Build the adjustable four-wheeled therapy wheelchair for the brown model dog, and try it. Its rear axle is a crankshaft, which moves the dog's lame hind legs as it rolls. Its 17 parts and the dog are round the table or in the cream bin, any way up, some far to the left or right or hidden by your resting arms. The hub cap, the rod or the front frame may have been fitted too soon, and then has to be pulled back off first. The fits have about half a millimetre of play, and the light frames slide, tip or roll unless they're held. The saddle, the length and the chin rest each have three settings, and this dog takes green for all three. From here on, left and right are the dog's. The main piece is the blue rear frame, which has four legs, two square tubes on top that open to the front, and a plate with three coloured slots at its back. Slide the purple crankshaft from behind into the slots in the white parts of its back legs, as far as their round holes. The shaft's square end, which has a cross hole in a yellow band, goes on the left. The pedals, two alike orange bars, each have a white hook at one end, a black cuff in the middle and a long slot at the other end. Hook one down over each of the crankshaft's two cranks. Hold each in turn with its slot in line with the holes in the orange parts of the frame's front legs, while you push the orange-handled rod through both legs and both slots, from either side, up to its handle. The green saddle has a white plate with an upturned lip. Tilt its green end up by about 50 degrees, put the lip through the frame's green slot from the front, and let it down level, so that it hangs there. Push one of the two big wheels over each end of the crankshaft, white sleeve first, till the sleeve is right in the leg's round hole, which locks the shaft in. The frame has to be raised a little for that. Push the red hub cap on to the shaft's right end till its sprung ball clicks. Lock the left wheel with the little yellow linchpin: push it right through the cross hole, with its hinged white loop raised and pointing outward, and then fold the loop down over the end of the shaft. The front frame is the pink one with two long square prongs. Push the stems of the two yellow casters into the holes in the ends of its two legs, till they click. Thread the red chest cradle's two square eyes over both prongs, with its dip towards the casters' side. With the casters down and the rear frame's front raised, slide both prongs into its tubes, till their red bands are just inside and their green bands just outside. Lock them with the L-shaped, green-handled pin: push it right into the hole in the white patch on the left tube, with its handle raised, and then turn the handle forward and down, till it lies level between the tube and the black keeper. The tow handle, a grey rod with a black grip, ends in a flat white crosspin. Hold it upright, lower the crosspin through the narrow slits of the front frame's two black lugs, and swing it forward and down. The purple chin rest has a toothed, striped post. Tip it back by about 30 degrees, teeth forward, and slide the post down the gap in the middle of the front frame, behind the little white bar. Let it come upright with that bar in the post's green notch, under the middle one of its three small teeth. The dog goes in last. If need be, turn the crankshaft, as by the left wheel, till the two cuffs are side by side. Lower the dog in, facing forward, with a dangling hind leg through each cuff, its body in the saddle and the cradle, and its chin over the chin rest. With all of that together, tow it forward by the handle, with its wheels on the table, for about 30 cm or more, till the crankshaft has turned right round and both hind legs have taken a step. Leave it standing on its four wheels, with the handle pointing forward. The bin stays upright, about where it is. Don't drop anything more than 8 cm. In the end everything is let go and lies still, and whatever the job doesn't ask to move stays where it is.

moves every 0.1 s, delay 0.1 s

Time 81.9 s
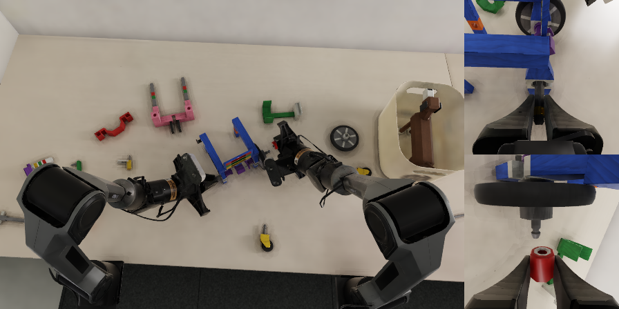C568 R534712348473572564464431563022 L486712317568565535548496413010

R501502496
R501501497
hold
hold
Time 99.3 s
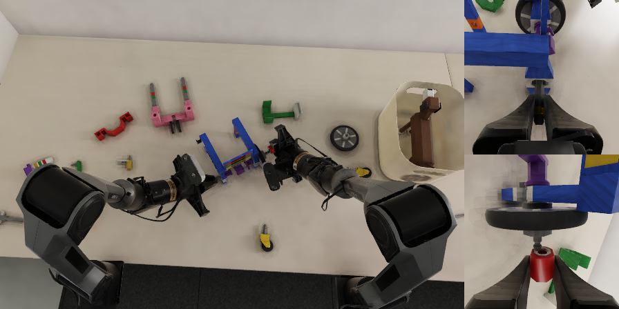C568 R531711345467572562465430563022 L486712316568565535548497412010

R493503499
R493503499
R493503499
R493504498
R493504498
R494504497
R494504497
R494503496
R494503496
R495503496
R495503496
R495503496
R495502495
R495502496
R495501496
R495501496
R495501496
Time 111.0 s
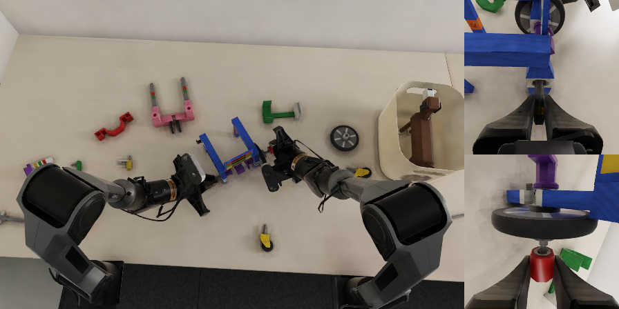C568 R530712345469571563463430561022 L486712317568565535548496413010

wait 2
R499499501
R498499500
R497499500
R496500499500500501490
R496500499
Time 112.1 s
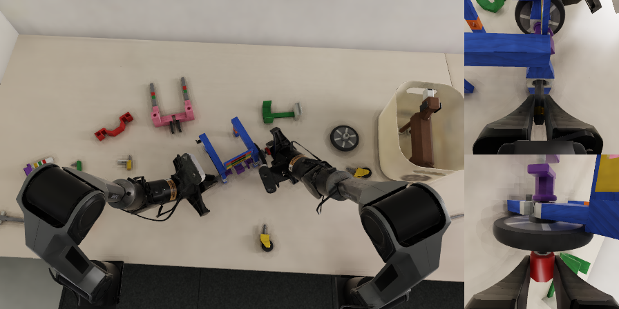C568 R529712344468571563463430561022 L486712317568565535549496413010

hold
hold
hold
R497500499497499498490 L503497501501500498490
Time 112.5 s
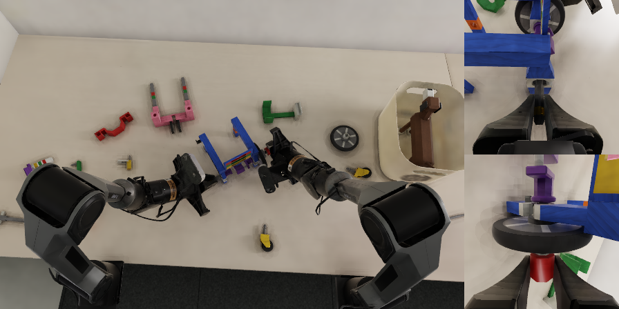C568 R529712344469571563464430561022 L486712317568565535549496413010

R493500497494497496490 L505494503501500497490
R494500498494498497490 L505495503501500497490
R493500497493497496490 L506493503502500496490
R494500496493497495490 L508490504503501496490
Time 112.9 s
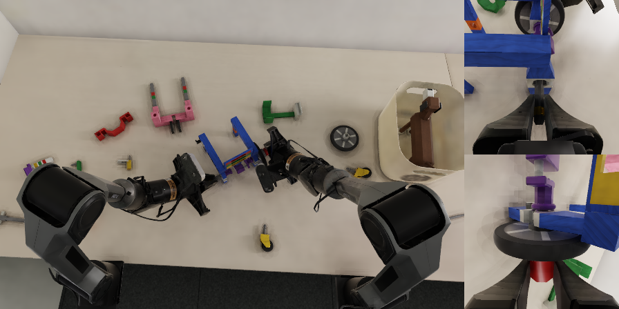C568 R527713343469575558462434565022 L486712317568565535549496413010

R493500496493497495490 L509489504503501495490
R491499495498496497490 L510488505503501494490
R488499494502495499490 L512485506504501493490
R487498495504494500490 L512485506504501493490
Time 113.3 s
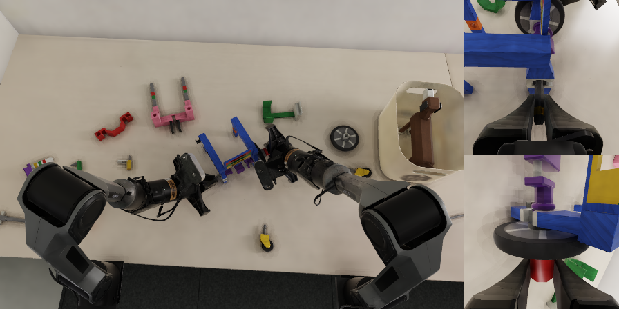C568 R527713343472579555459439568022 L486712317568564535549496413010

R488498495507495502490 L512485506504501494490
R488498495509495505490 L512485506504501494490
R487497495509495505490 L511486506504501494490
R487497495508495504490 L511485507504501494490
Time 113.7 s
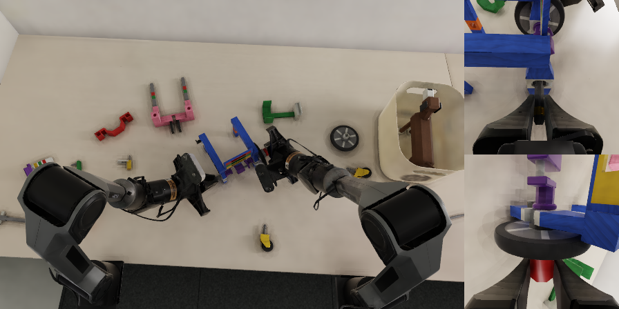C568 R528712343469574560461433563022 L486712317568564535549496413010

R487498495505495502490 L511486507504501494490
R486499495504495501490 L511486506504501494490
R486500495502495501490 L510486507504501494490
R486500495502495500490 L510486506504501494490
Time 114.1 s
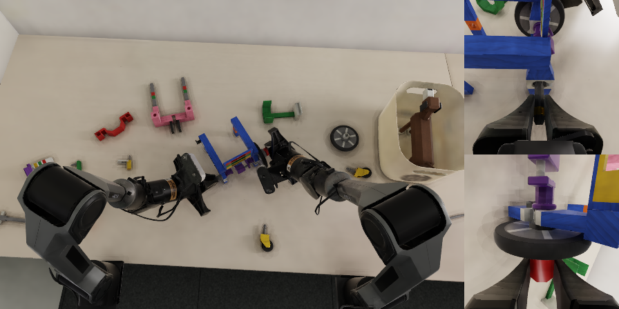C568 R528712343468571562462430561022 L486712317568564535549496413010

R486500495501495500490 L510486506504501494490
R487500494501495500490 L511487506504501494490
R487501494501495500490 L511487506504501495490
R486500494501495500490 L511487506504501495490
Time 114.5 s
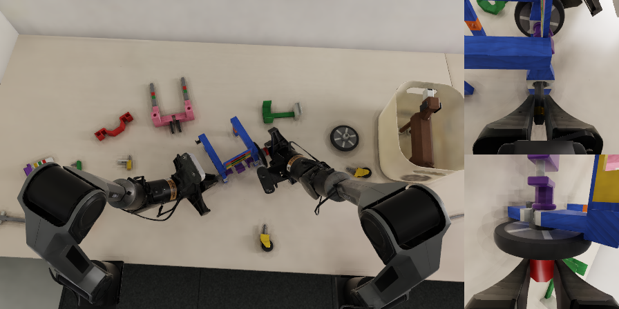C568 R528712344468571563462430560022 L486712317568564535549496413010

R488502495500496501490 L508490504503501496490
R490504496500497501490 L506492503502501497490
R491505496500498502490 L504494502502500498490
R491505496 L504494503
R493505496 L503496501501501499490
R495506496499499501490 L502497500
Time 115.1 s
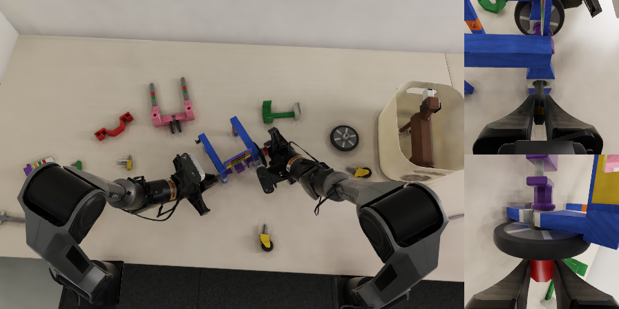C568 R527712344467570563464429560022 L486712317568564535549496413010

R496507497498499501490 L500499500500500500490
R497507497 L499500499
R497507497
R497507496
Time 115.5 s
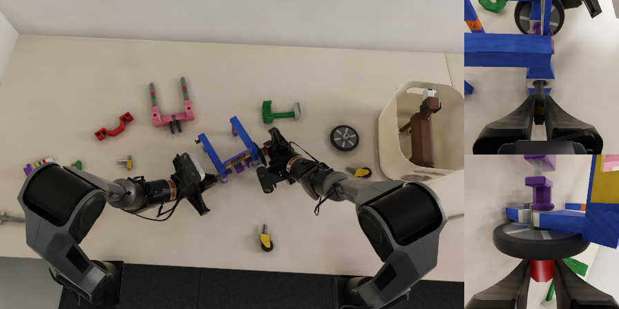C568 R527712344467570563465428560022 L486712317568564535549495413010

R497507496
R497507496
R497507496
R498506496
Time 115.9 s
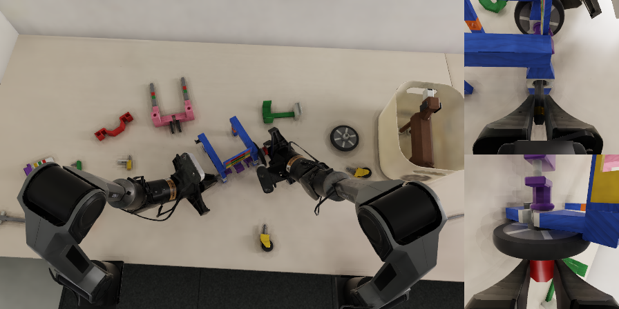C568 R527712344466569564465428560022 L486712317568564535550495413010

R498506496
R499506496
R499506497
R500506497498500499490
